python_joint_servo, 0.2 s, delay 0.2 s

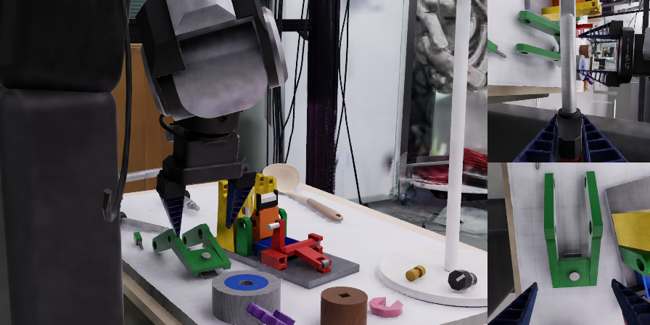R joints -18 -19 58 -114 -19 89 -113, 167 8 76, 1 27 -96, 100 0 1, 81. L joints 42 24 4 -86 115 75 142, 50 174 118, 46 -81 -35, 8 -35 93, 24. Camera -261 -909 385, 47 86 -21, 88 -48 0
right.servo_j([-0.306, -0.333, 1.007, -1.984, -0.337, 1.548, -1.973])
right.gripper.move(0.081)
left.servo_j([0.726, 0.414, 0.076, -1.510, 2.010, 1.304, 2.472])
left.gripper.move(0.024)

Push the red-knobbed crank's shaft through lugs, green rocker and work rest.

right.servo_j([-0.328, -0.329, 1.026, -1.942, -0.344, 1.523, -1.958])
left.servo_j([0.722, 0.380, 0.114, -1.510, 1.971, 1.337, 2.457])
left.gripper.move(0.000)
